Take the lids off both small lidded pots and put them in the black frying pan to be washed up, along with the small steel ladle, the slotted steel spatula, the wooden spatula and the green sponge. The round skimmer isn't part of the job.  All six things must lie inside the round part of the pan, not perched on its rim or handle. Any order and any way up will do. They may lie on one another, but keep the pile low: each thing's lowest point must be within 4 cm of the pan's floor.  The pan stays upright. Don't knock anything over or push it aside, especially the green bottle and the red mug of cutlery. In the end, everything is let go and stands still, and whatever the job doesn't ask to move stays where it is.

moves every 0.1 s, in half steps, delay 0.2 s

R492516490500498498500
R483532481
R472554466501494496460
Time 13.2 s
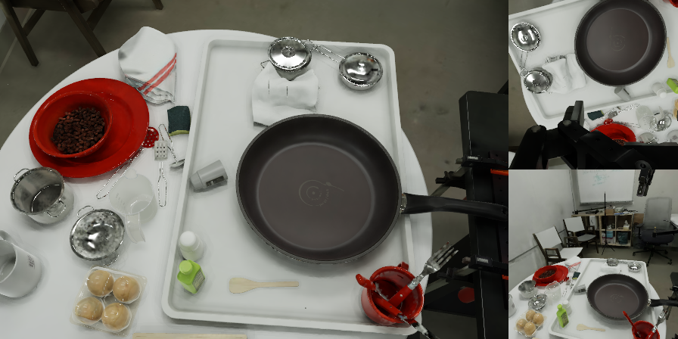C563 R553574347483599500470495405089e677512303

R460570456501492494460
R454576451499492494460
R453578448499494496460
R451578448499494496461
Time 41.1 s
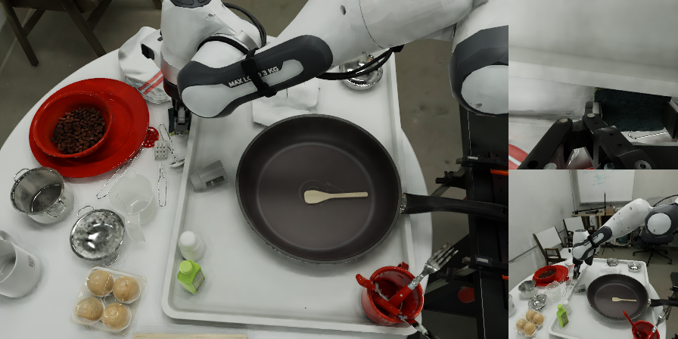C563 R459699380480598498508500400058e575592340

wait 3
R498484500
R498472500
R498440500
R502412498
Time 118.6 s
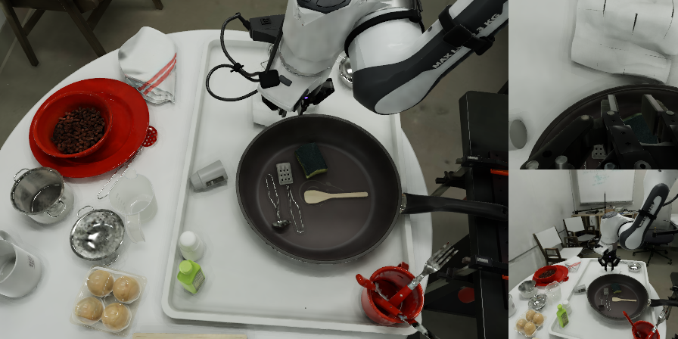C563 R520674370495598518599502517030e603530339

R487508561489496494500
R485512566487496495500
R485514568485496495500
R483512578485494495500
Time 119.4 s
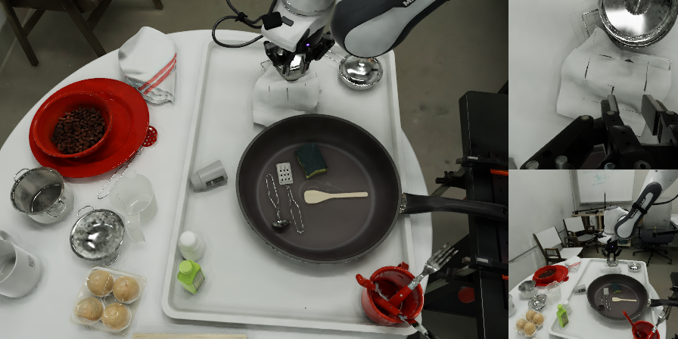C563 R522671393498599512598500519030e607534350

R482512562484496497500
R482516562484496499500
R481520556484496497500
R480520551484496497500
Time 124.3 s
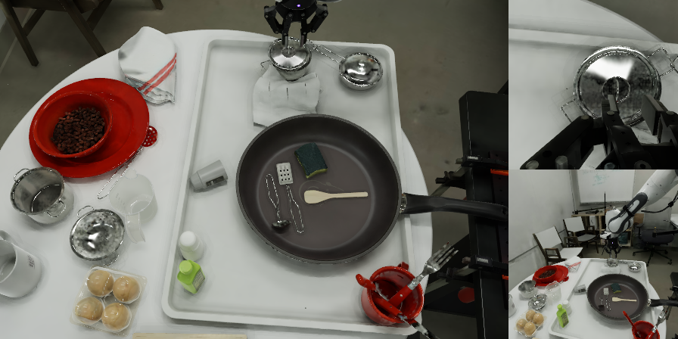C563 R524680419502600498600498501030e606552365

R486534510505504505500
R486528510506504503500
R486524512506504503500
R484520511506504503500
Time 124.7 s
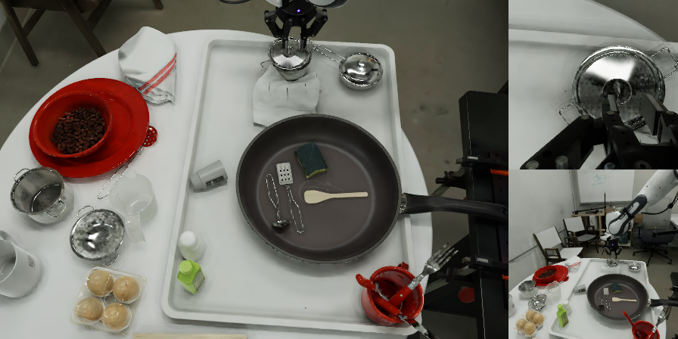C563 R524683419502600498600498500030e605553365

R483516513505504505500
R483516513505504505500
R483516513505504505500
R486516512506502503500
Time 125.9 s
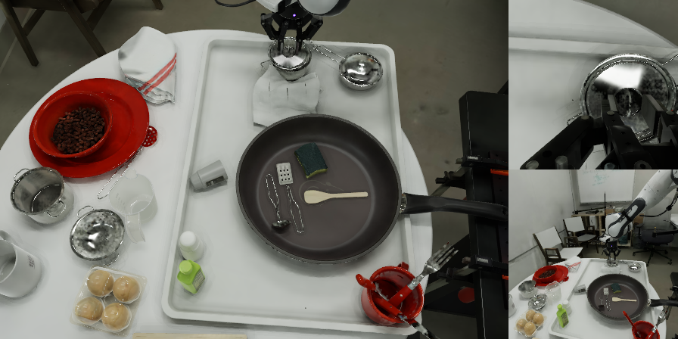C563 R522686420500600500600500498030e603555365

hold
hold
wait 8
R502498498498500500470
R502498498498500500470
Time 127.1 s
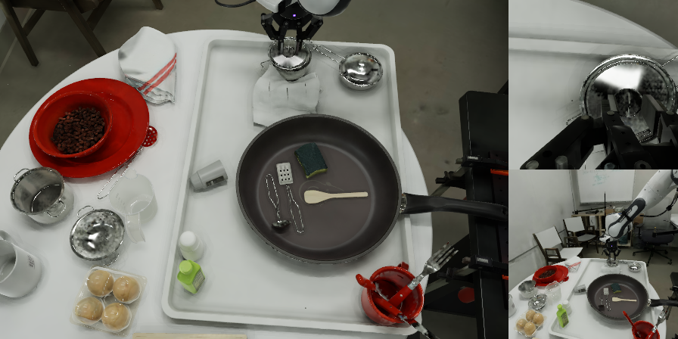C563 R522686420500600501600500499030e603555365

R502498498498500500473
R502498498498500500483
R502498498498500500492
hold
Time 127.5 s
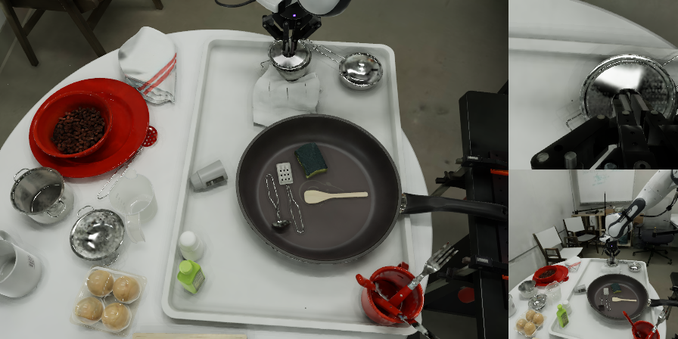C563 R522686420500600501600500499006e603555365

hold
hold
hold
hold
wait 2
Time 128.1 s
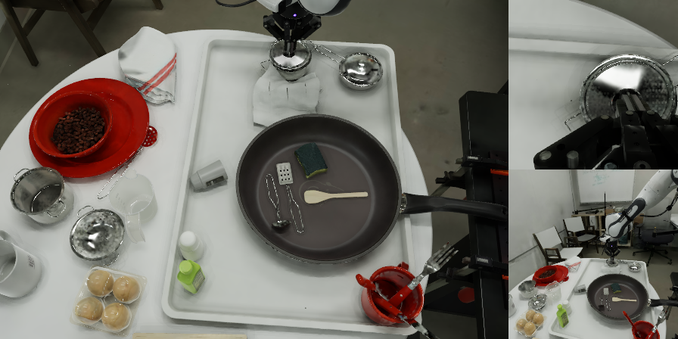C563 R522686420500600500600500499003e603555365

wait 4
R499484496
R499470496
R502442478
R507418461
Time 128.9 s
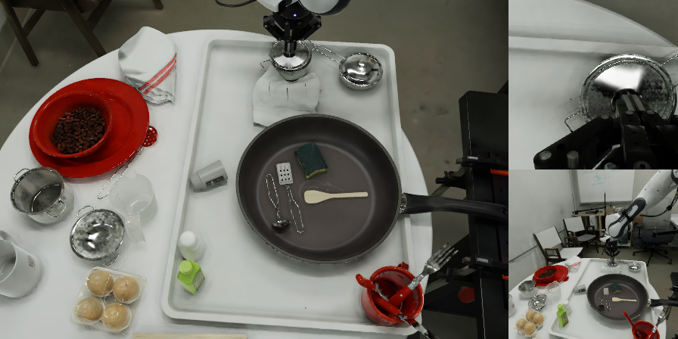C563 R522686420500600500600500499003e604554365

R515426432
R523442411
R530460396
R528476418
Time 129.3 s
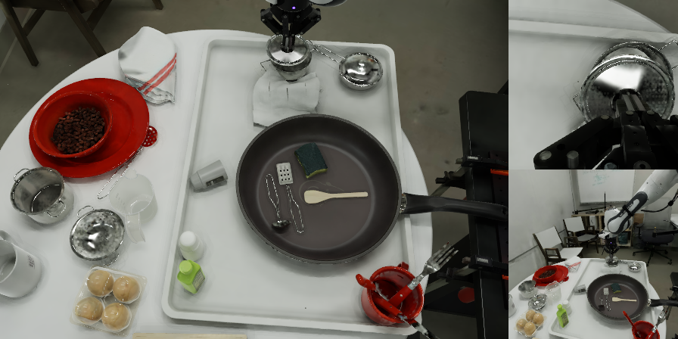C563 R521677415500600500600500501003e605549363

R523486421504506503497
R519490420505506505497
R517492410505506505498
R512492427505506505497
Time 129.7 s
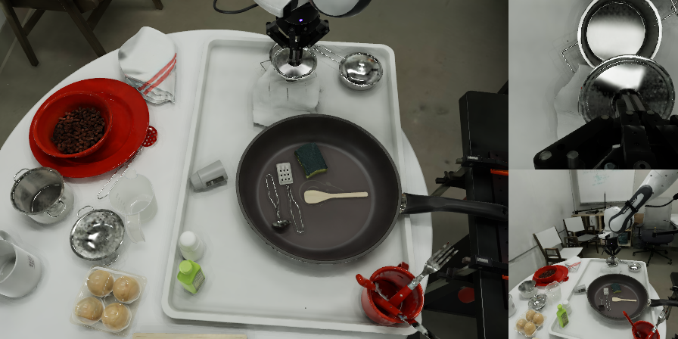C563 R524674402502600498600498501003e607541358

R512488425505506505498
R513486423505504505497
R512488413505504505497
R511488431505504505498
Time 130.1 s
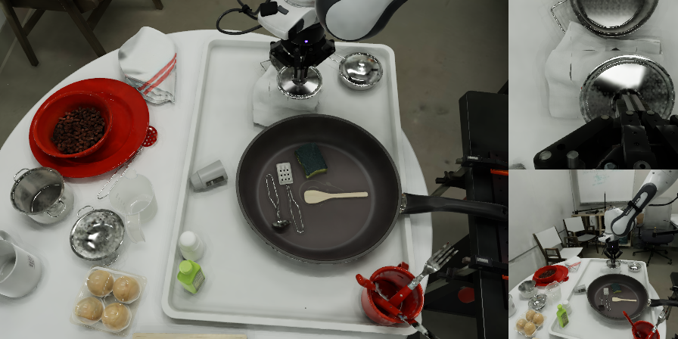C563 R526675390503600498600498500003e608537354

R509488429507504505497
R510486425507506507498
R510488414507506507498
R509488432505504507498
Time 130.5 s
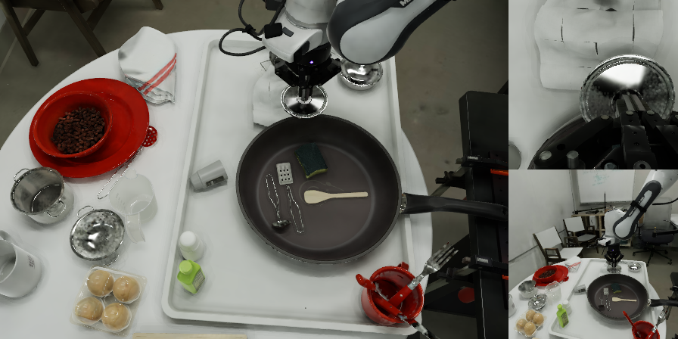C563 R527675378503600497600497500003e608533349

R509486430505504505498
R509486429507504507497
R508486416507504507498
R507486432507504507497
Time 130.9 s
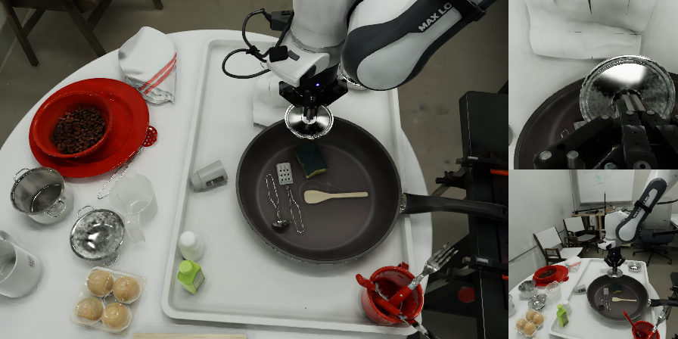C563 R529675366503600497600497500003e608529345

R507486430507504507498
R506486428507504507498
R507486418507504507498
R504486436507502507497
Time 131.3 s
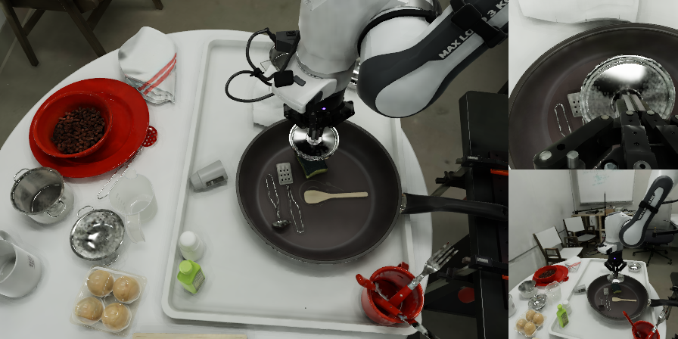C563 R531675354503600497600497500003e608527340

R505486432507502507498
R503488429507502507498
R505490420506502509498
R502490435504502509498
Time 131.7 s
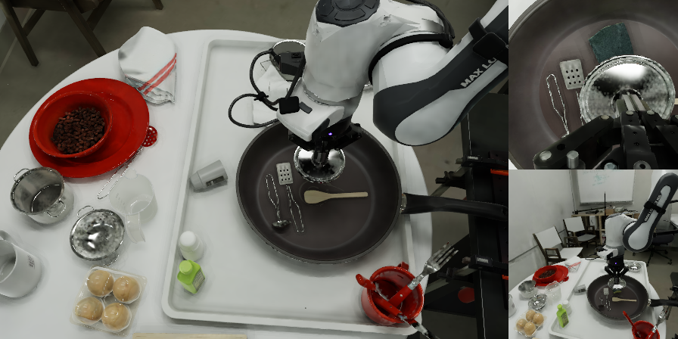C563 R533675342504600498600496500003e608525335

R502498433504502509497
R500506433504504509498
R502516423504504509497
R499512441504502509498
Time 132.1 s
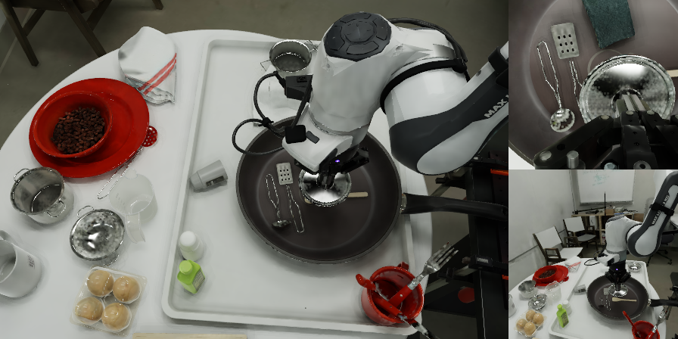C563 R534676331504600498600496500003e607524331

R496532457504502509498
R490544476504504509498
R489556484502504509498
R487558483500504508498
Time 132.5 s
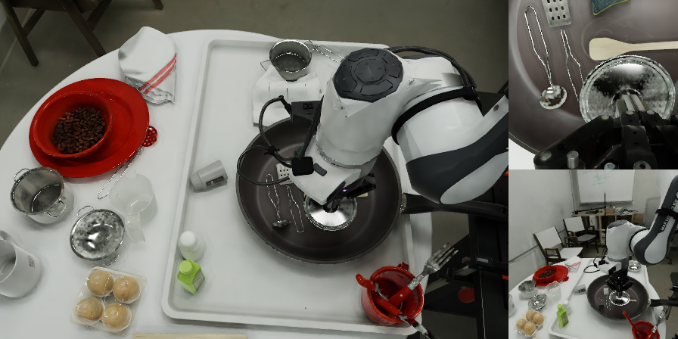C563 R536678321504600499600496500003e605524328

R485552485500502508497
R480544488500502508498
R475536493500502508498
R472530495500502508498
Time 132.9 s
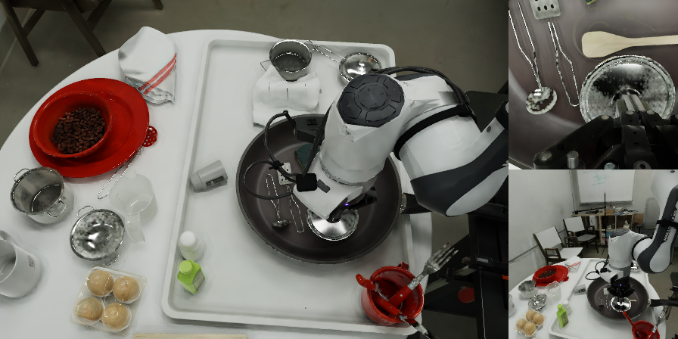C563 R538686319503600500600497499003e600527328

R472526497500502508498
R474526497500502508498
R474526497500502508498
R474524497502502509498
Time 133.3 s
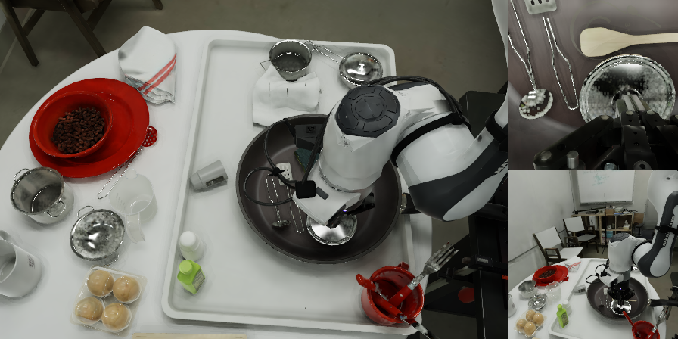C563 R538689318504600499600496499003e597530328

R474518497502502509498
R474512497500502508498
R476508498500502508498
R476506499500502508498
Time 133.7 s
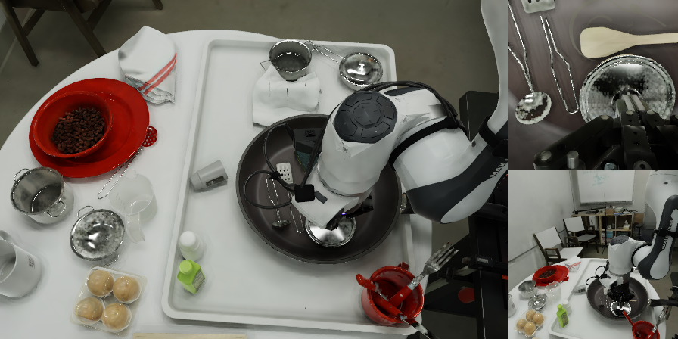C563 R538692318504600500600496499003e595532328

R478504500500502508498
R482506499501502506498
R488504498
R494504499
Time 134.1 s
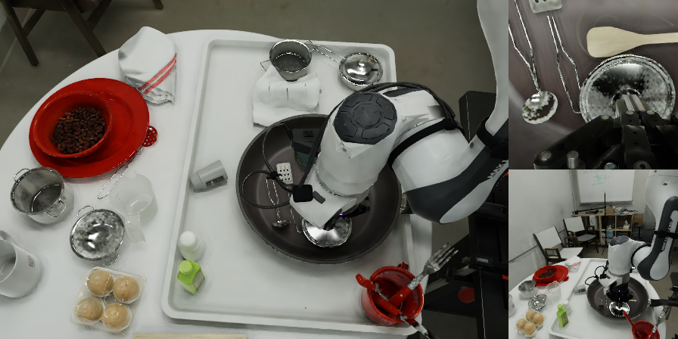C563 R536692318501600500600499499003e595532328

hold
hold
hold
hold
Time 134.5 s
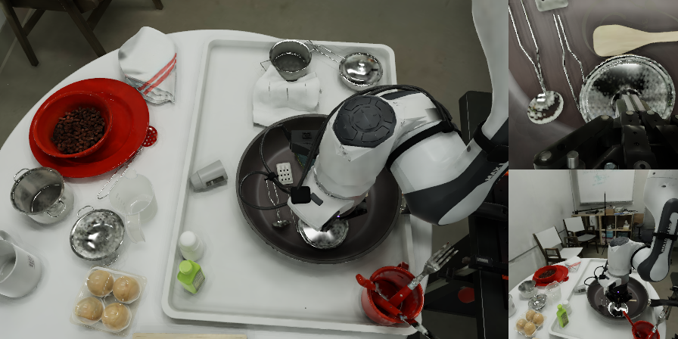C563 R535693318500600500600500498003e594533327

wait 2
R500498500500500500515
R500498500500500500515
R500498500500500500513
hold
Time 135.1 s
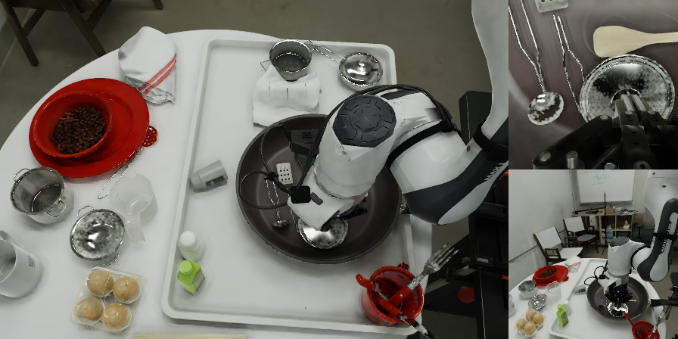C563 R535693318500600500600500498009e594533327

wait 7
R502478502
R502460502
R507424518500502500520
R518394532500504498520
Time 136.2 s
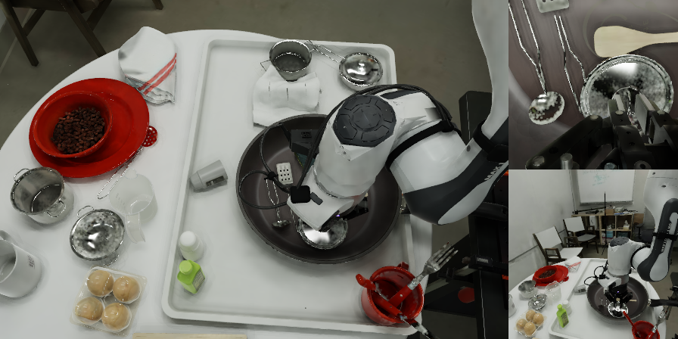C563 R534692318499600500600501498018e595532327

R536402560501504496518
R550420579501504494509
R559442586501504494500
R561466587499506494500
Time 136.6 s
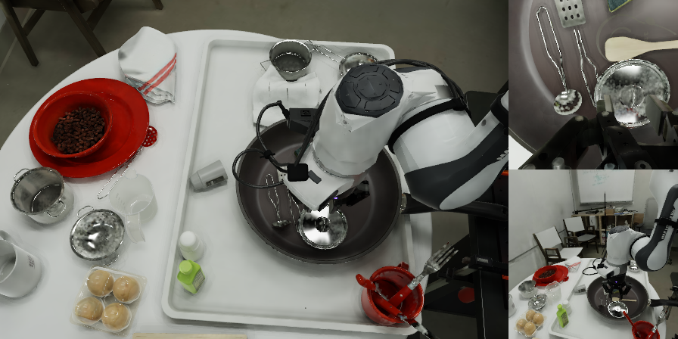C563 R532681323497600500600503496038e602527329

R559480584497506493500
R555488584497504493500
R551490583497504493500
R550490583497504493500
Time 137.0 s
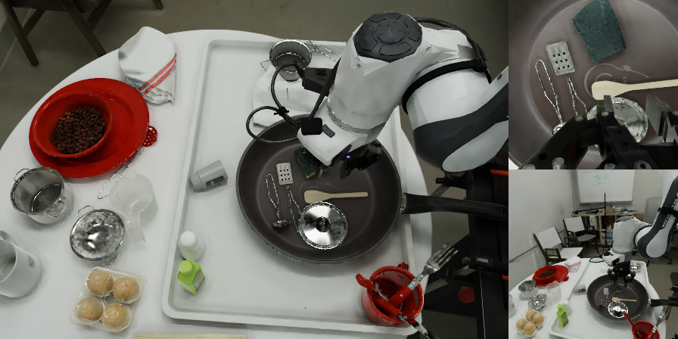C563 R538676338497600501600503492038e610522332

R549490585497504493500
R538490556497502493500
R538490560497504495500
R537490564497504495500
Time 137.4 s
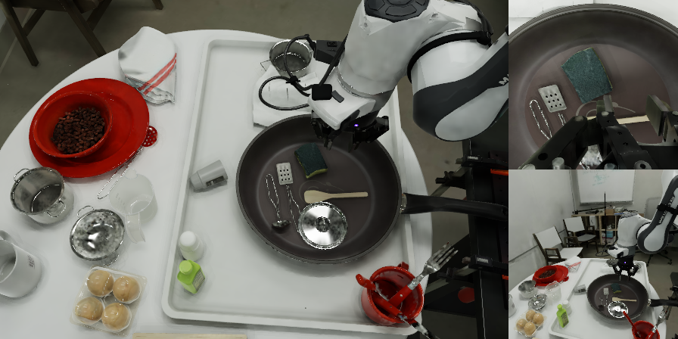C563 R543676351498600501599502489038e613522336

R538490578497504495500
R540490591497504495500
R539490595497506495500
R537492593497506495500
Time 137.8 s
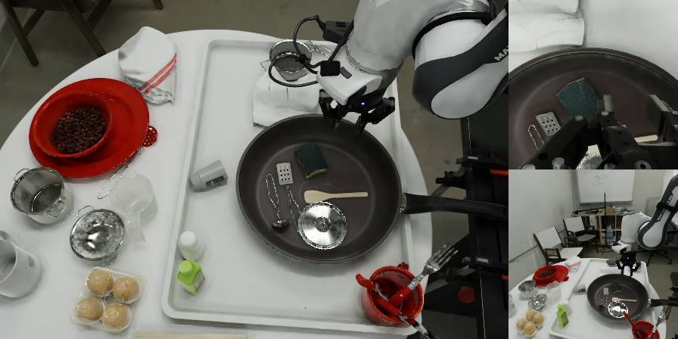C563 R547675361498600501599502486038e616522339

R536494590497504495500
R534498588495504495500
R533500586495504495500
R523504559493504497500
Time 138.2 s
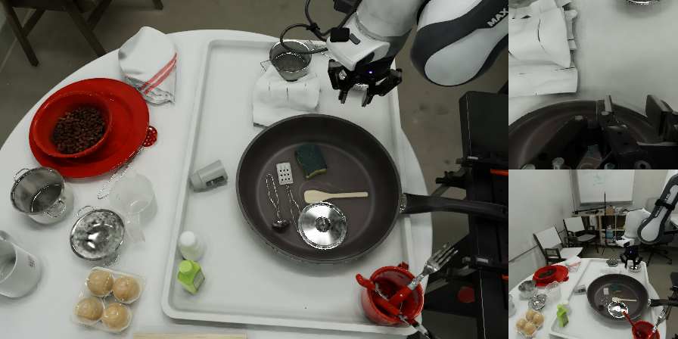C563 R552673377498600503598502482038e619522342

R521508559493504497500
R523510563493504497500
R526510576493504497500
R528512581493504497500
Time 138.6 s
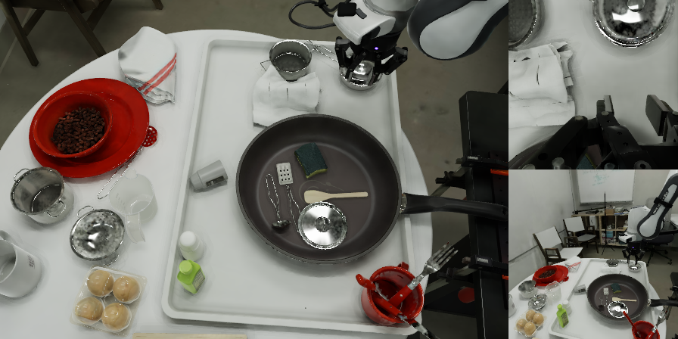C563 R556672388499600504598502480038e622522345

R525514574490504498500
R519516561490504498500
R514518545490502498500
R512516535490502498500
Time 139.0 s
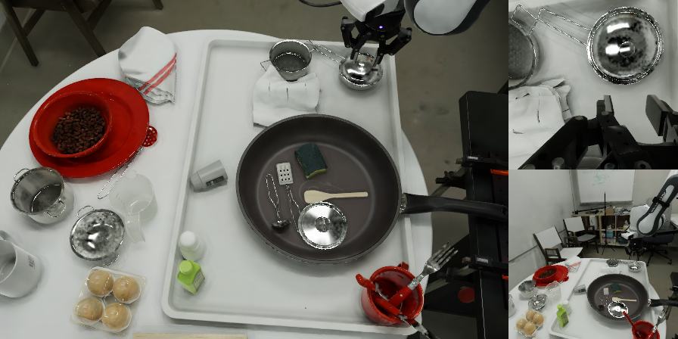C563 R560672400499600504597502477038e623524349

R506514520492500499500
R506516513492500499500
R506518511492498499500
R508520512492498499500
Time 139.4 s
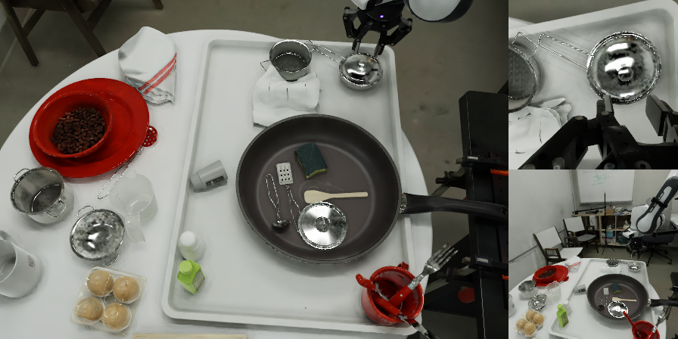C563 R561673407499600504597502475038e624526352

R510520514492498499500
R510520514492500499500
R509520516492500499500
R506518511492500499500
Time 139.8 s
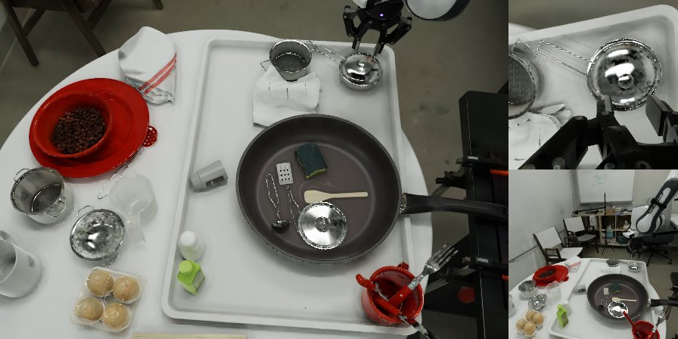C563 R562674409499600503597502475038e623527354

R505516505492498499500
R504512501493498497500
R505510497493498497500
R505510497493498497500
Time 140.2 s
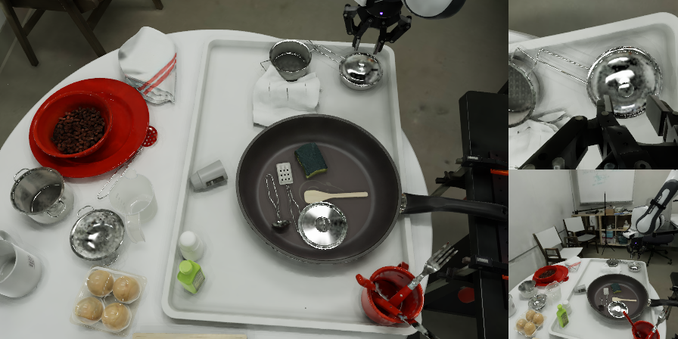C563 R562675411499600503597502474038e623528355

R505510497492498499500
R503508496494498499500
R500506498
hold
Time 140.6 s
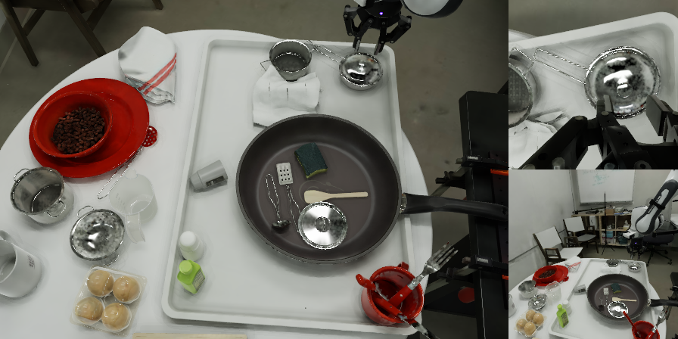C563 R563676411500600502597500475038e623529355

hold
hold
hold
hold
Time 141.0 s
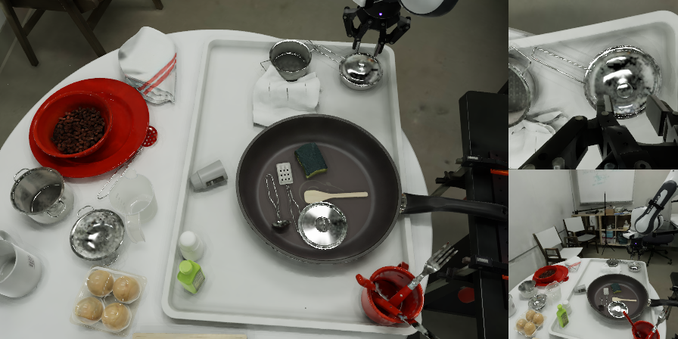C563 R563677410500600500597500476038e623529356

R502508498
R505518497
R507530497
R504538499
R503536505
R497534507
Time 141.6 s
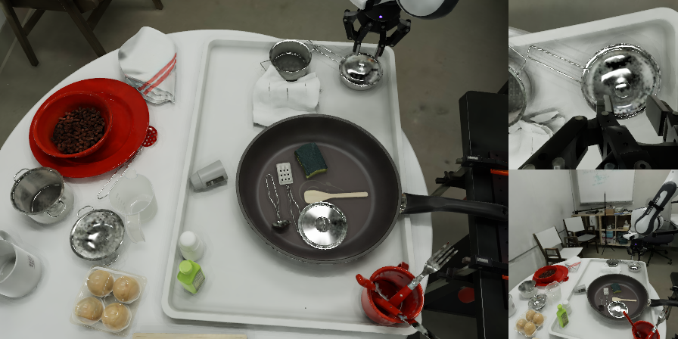C563 R563679409501600499597499475038e622530357

R494530511
R492526511506500503500
R492524511506498503500
R492524509507498503500
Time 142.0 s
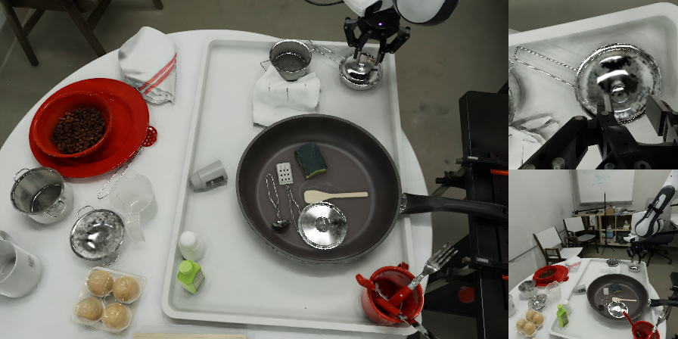C563 R564683409501600497597498475038e622533359

R492524509508498501500
R494518509508498501500
R492512509508498501500
R492508511508498501500
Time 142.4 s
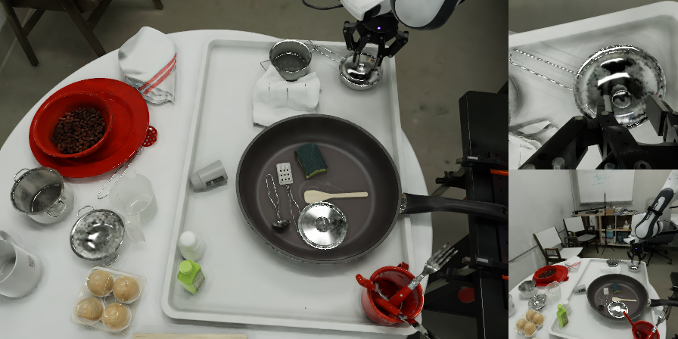C563 R564686409501600496597498474038e621534361

R492506511508498501500
R492504509508498501500
R492504509508498501500
R495504505506498501500
